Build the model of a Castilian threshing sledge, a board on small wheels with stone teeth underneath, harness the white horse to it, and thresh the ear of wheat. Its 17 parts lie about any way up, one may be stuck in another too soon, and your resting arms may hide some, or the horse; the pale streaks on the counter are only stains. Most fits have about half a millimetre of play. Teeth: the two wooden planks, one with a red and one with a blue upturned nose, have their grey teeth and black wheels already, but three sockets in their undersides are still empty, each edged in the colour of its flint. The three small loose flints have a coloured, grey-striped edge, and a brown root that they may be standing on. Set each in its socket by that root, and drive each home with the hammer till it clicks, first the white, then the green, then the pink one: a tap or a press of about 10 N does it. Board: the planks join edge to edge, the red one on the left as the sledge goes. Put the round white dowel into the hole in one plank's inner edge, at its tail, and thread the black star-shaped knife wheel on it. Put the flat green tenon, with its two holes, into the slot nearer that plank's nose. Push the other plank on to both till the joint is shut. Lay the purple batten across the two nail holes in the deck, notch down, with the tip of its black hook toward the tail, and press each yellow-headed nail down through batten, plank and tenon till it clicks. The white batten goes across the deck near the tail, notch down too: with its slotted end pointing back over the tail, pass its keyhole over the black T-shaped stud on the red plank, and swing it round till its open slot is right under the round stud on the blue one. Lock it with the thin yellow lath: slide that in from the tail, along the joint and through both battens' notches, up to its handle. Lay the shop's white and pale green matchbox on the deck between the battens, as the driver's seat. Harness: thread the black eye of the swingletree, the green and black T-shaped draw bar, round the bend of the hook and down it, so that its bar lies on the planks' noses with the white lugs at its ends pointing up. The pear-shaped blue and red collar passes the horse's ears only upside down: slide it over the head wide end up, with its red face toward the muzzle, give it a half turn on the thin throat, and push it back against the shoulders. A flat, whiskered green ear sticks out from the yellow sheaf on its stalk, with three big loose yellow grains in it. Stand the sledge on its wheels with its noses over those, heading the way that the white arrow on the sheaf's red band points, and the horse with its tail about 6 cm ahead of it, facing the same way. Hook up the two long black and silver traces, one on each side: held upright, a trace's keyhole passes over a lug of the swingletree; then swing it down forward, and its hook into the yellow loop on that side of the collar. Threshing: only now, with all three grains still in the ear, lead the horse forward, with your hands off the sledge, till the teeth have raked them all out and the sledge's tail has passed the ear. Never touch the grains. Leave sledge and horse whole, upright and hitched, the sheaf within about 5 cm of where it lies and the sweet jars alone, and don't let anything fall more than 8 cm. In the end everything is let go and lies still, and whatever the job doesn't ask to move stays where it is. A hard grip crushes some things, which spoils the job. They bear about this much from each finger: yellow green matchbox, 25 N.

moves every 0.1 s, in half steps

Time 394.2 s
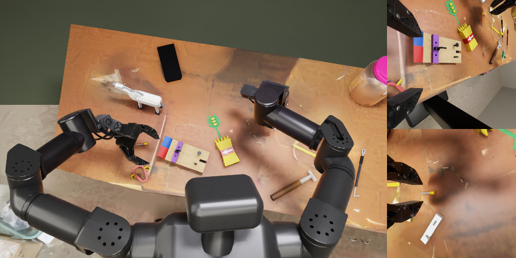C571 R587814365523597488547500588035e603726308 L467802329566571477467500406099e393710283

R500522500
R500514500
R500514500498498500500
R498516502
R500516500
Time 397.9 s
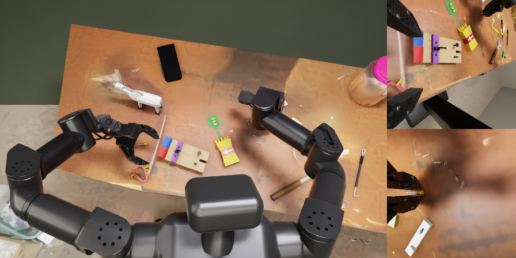C571 R587826365523597488545500589010e600733306 L467802329566571477467500406099e393710283

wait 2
R500468500
R500438500
R501420508
R498418510
R501450508
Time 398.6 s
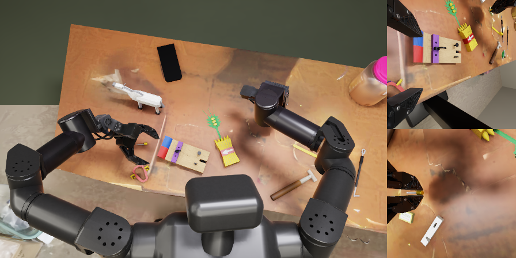C571 R587812364522597488546501589010e605726307 L467802329566571477467500406099e393710283

R501480508
hold
R497498504
R499496504
R500496502
R497496504
R498498502
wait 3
R498498502
hold
R486498498503498505491
R474498496504496511491
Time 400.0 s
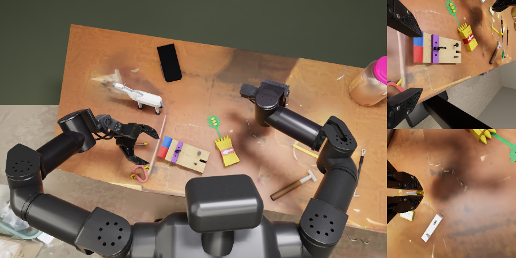C571 R586810365522597489545500589010e606725307 L467802329566571477467500406099e393710283

R473500492504494513491
R473502490504494513491
R472504487504494513491
R472502487504496513491
R471502489504496513491
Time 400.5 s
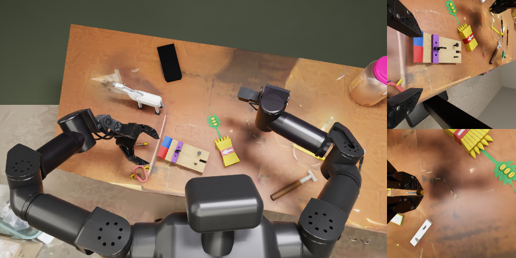C571 R578810363510599496540500592010e610728303 L467802329566571477467500406099e393710283

R471502491504494513491
R471502489504494513491
R471500489504496513491
R481502491503498509491
R481502491503496509491
